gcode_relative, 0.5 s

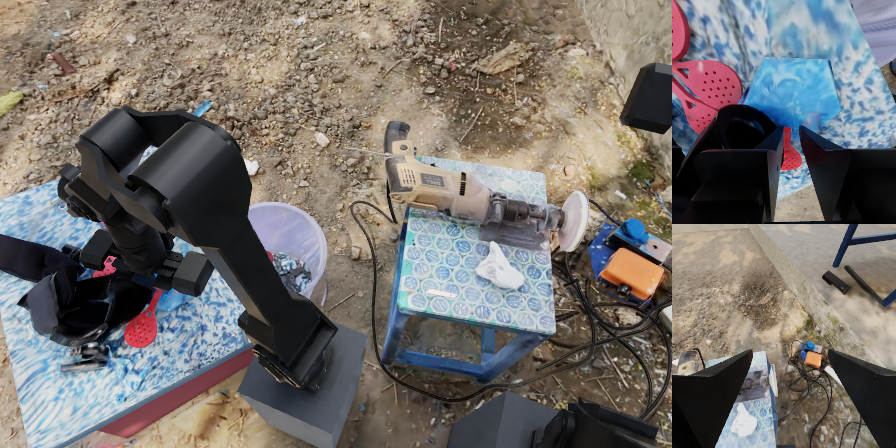R 351 -168 278, 76 0 -65, 1 -100 2, 86. L 28 440 -29, -14 2 -99, 13 -99 -3, 18. Camera -131 70 639, 48 19 -86, 38 -93 0

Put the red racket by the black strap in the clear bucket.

T2 G91 G1 X2.1 Y0.3 Z-5.5 A0.2 B0.0 C0.0 S18.9
